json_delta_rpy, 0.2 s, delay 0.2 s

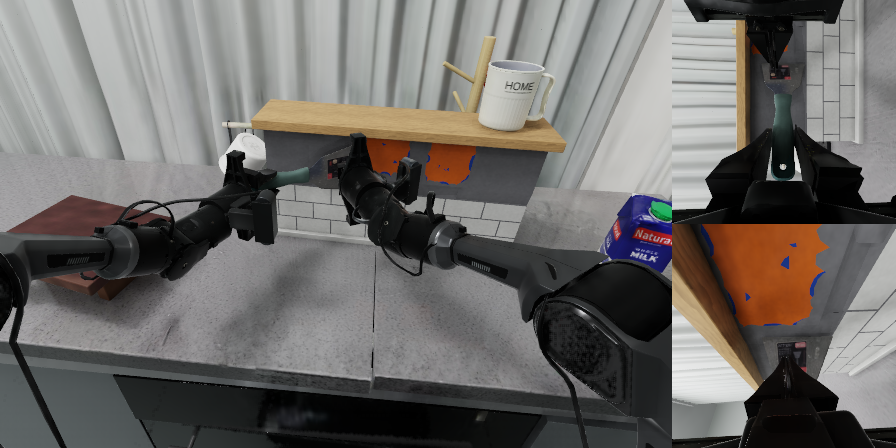R 508 49 198, 90 44 -2, -2 -2 -100, 0. L 451 171 185, 93 -37 -4, -4 1 -100, 27. Camera -103 -1 503, 81 8 -58, 11 -99 2

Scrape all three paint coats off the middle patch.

{"right": {"position": {"x": -0.4, "y": -4.6, "z": 0.2}, "rotation": {"roll": 0.3, "pitch": 0.1, "yaw": -0.2}}, "left": {"position": {"x": -0.6, "y": -6.0, "z": 4.0}, "rotation": {"roll": 0.2, "pitch": 0.2, "yaw": -1.8}, "grip": 0.00}}
